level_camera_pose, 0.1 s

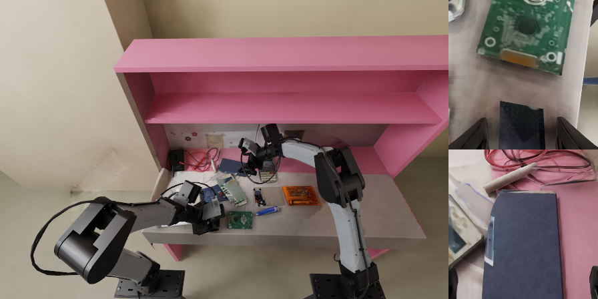R 65 744 576, -72 67 17, 24 2 97, 96. L -58 787 324, 59 80 11, 20 -1 -98, 51. Camera 801, -2 75 66, 100 2 0
R516686394428567517524502597096 L485697331559580511520499402051

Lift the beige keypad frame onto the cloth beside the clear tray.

R516690394430569517525501597093 L486692332562577514519502402052
